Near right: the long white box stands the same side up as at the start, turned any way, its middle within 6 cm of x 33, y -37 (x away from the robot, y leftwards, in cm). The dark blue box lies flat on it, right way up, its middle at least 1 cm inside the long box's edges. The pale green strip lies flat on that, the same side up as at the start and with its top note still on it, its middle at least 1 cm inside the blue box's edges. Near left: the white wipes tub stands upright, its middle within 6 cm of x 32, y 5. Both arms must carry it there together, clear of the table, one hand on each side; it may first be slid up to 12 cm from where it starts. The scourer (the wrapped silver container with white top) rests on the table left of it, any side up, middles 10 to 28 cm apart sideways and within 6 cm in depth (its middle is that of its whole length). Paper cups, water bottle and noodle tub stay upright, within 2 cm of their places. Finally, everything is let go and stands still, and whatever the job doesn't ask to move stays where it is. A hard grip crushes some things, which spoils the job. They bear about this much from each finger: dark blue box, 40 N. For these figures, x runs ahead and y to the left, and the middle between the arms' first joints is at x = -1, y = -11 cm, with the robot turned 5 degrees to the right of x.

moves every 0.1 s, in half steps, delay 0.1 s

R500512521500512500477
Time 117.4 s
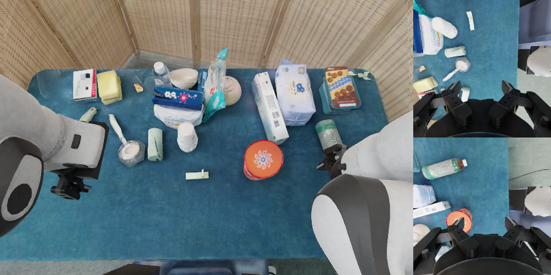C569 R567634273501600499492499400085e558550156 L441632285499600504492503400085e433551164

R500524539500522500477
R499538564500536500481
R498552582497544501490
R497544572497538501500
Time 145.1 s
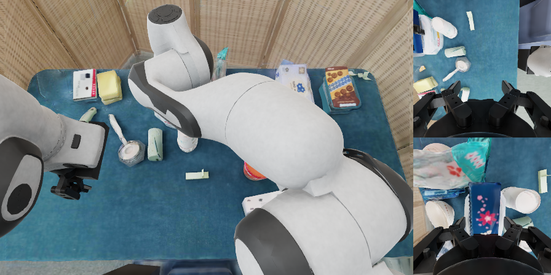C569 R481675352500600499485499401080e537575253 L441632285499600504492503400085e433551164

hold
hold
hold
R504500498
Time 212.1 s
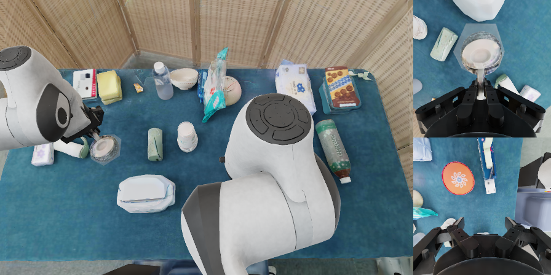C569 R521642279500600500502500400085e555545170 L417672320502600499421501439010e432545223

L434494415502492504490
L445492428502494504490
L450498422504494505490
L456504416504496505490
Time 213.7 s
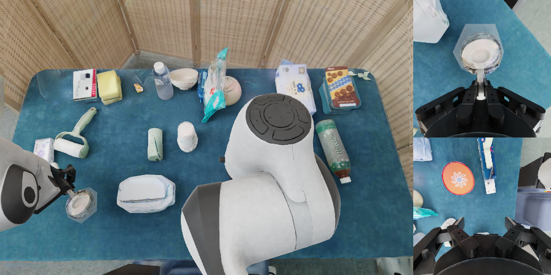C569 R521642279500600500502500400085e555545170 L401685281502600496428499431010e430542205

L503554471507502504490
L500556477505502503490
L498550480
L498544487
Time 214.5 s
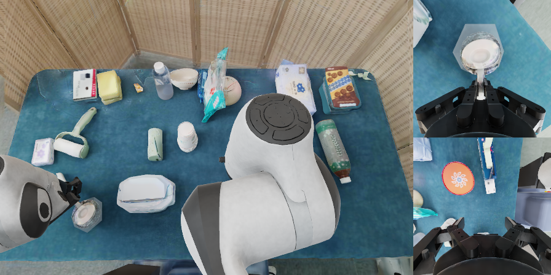C569 R521642279500600500502500400085e555545170 L401697276501600497428499431010e427543215

L503526499
L503524499
L503518499
L502512501
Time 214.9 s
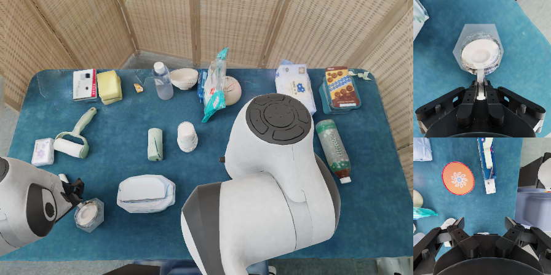C569 R521642279500600500502500400085e555545170 L401700276501600497428499431010e427544219

L502508501
L501504503
L501504503
L501502503
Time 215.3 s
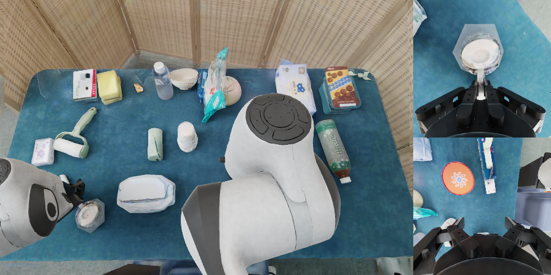C569 R521642279500600500502500400085e555545170 L401701276501600498428499431010e427545220

hold
L502502497
L503502495
L502500497
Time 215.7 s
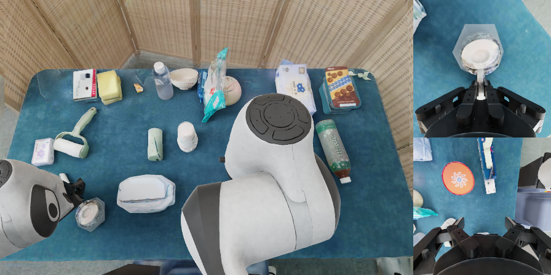C569 R521642279500600500502500400085e555545170 L401701276500600499428500431010e427545221

hold
hold
hold
L500498500500500500540
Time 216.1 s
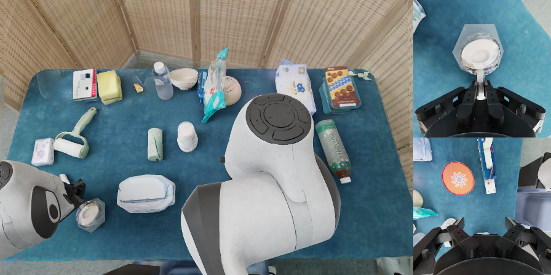C569 R521642279500600500502500400085e555545170 L401701276500600499428500431010e427545221

L500498500500500500540
L500498500500500500538
L500496500500500500530
L500476500500500500522
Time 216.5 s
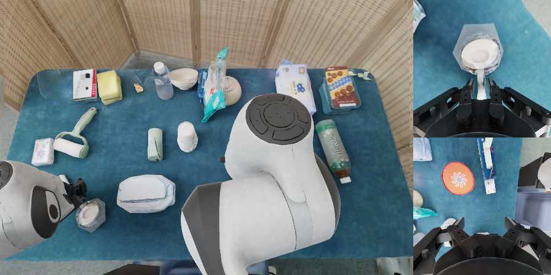C569 R521642279500600500502500400085e555545170 L401701276500600499428500431032e427545220

L500456500500500500513
L501416498500500500505
L502382497
L500354496
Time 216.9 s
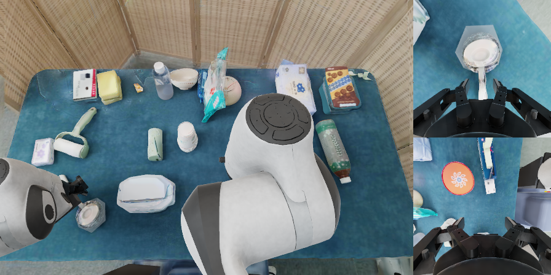C569 R521642279500600500502500400085e555545170 L402697276500600499427500432050e428544214

L496340495
L493352492
L493370489
L494412487499496506500
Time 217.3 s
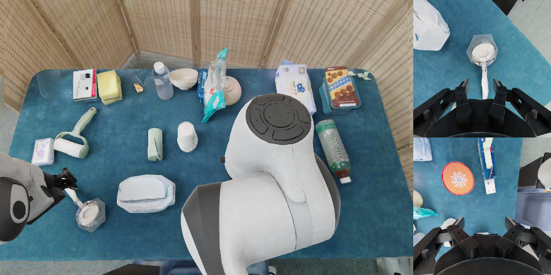C569 R521642279500600500502500400085e555545170 L402675278503600501426503432050e431543189

L492450486497496505500
L490476485494496506500
L488490484493496505500
L487496486492496507500
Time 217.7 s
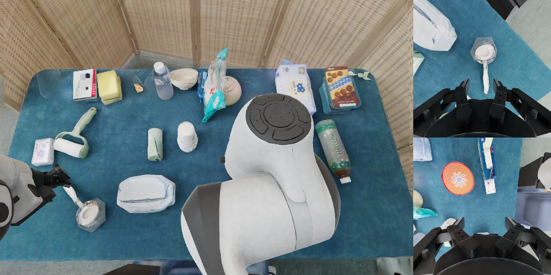C569 R521642279500600500502500400085e555545170 L403669278503600502426504432050e433544180

L486494487493496508500
L489494491494496506500
L491494495
L496494500
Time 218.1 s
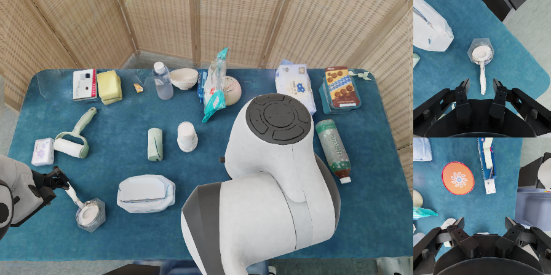C569 R521642279500600500502500400085e555545170 L402669276501600500427501431050e434544181

L497494501
hold
hold
hold
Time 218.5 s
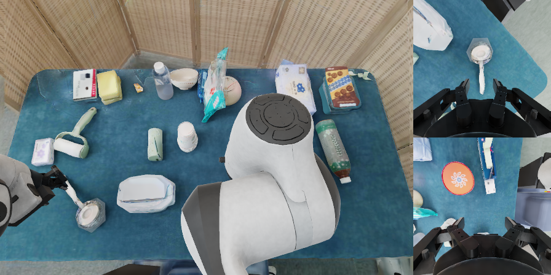C569 R521642279500600500502500400085e555545170 L401668276500600499428500431050e434544180

hold
hold
hold
hold
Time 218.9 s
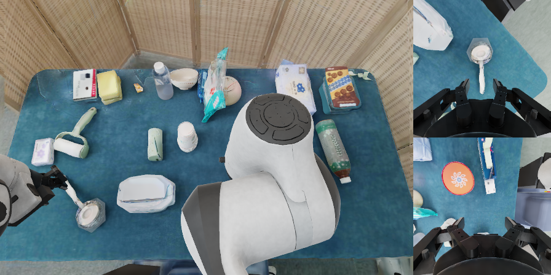C569 R521642279500600500502500400085e555545170 L401668276500600499428500431050e434545180

hold
hold
hold
hold
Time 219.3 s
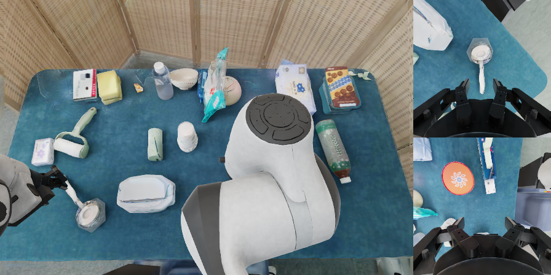C569 R521642279500600500502500400085e555545170 L401668276500600499428500431050e434545180

hold
hold
hold
hold
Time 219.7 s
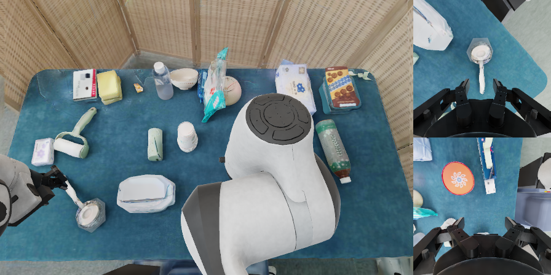C569 R521642279500600500502500400085e555545170 L401668276500600499428500431050e434545180

done
